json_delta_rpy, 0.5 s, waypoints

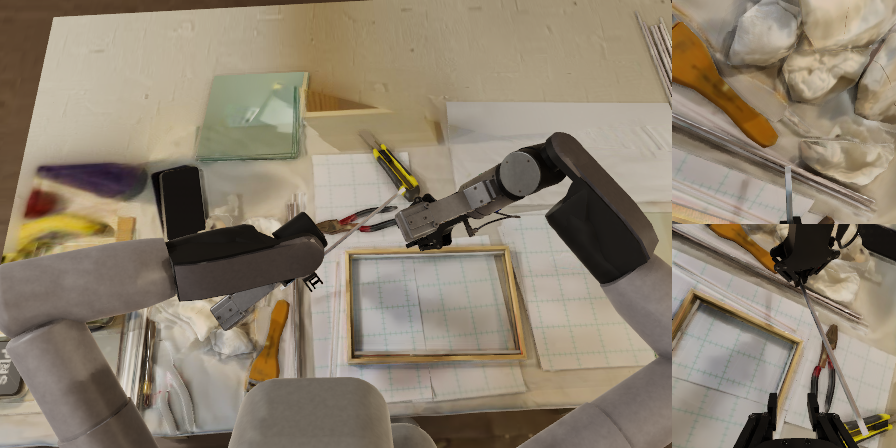R 402 -145 178, 7 53 -84, 91 31 27, 28. L 385 39 80, 27 -1 -96, 80 56 22, 5. Camera 8 -13 1038, 44 -1 -90, -5 -100 -1

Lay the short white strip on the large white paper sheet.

{"right": {"position": {"x": 37.0, "y": 25.3, "z": 23.8}, "rotation": {"roll": -8.1, "pitch": -4.8, "yaw": 7.3}, "grip": 0.40}, "left": {"position": {"x": 13.0, "y": -6.1, "z": 14.7}, "rotation": {"roll": 3.0, "pitch": -3.9, "yaw": -6.2}, "grip": 0.00}}
